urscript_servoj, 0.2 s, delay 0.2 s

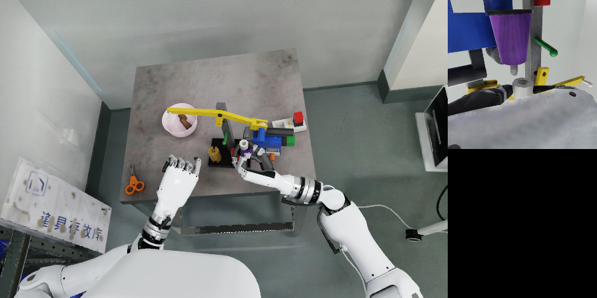R joints -44 -31 44 -79 141 32 -45, 512 -31 173, 88 47 6, -47 88 4, 21, tips -38 129 188, -45 169 207, -50 121 152, -70 125 143, -91 130 136. L joints -36 43 -66 -120 -104 45 -16, 464 110 141, 88 -14 -45, 29 -58 76, 37, tips 21 92 202, 22 165 214, 33 118 159, 55 122 155, 77 127 151. Camera 123 -129 908, 44 18 -88, 9 -98 -15
servoj([-0.7690, -0.5345, 0.7609, -1.3777, 2.4537, 0.5636, -0.7900]) # right
rq_move(199) # right
set_thumb([-0.038, 0.129, 0.188]) # right
set_index([-0.045, 0.169, 0.207]) # right
set_middle([-0.050, 0.121, 0.152]) # right
set_ring([-0.070, 0.125, 0.143]) # right
set_little([-0.091, 0.130, 0.136]) # right
servoj([-0.6320, 0.7549, -1.1452, -2.0925, -1.8089, 0.7916, -0.2767]) # left
rq_move(160) # left
set_thumb([0.021, 0.092, 0.202]) # left
set_index([0.022, 0.165, 0.214]) # left
set_middle([0.033, 0.118, 0.159]) # left
set_ring([0.055, 0.122, 0.155]) # left
set_little([0.077, 0.127, 0.151]) # left

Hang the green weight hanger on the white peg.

servoj([-0.7910, -0.5189, 0.7597, -1.3219, 2.4367, 0.5853, -0.8240]) # right
rq_move(255) # right
set_thumb([-0.039, 0.128, 0.188]) # right
servoj([-0.4824, 0.7294, -0.9538, -2.2058, -1.6662, 0.8297, -0.3726]) # left
rq_move(180) # left
set_thumb([0.021, 0.094, 0.202]) # left
set_index([0.022, 0.163, 0.214]) # left
